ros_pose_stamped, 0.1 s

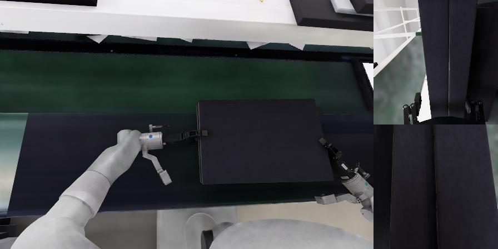R 296 -335 131, 82 57 -3, -3 9 100, 53. L 342 69 107, 6 -99 8, 3 -8 -100, 70. Camera 157 198 753, 33 -12 -94, -5 -99 11
right_pose: {position: {x: 0.2959, y: -0.3351, z: 0.1307}, orientation: {x: 0.305, y: 0.650, z: 0.602, w: 0.350}}
right_gripper: {position: 0.0528}
left_pose: {position: {x: 0.3424, y: 0.0687, z: 0.1074}, orientation: {x: -0.015, y: 0.679, z: -0.734, w: 0.031}}
left_gripper: {position: 0.0699}

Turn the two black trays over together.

right_pose: {position: {x: 0.2948, y: -0.3623, z: 0.1368}, orientation: {x: 0.308, y: 0.647, z: 0.596, w: 0.362}}
right_gripper: {position: 0.0094}
left_pose: {position: {x: 0.3385, y: 0.0829, z: 0.1040}, orientation: {x: -0.044, y: 0.697, z: -0.714, w: 0.051}}
left_gripper: {position: 0.0702}
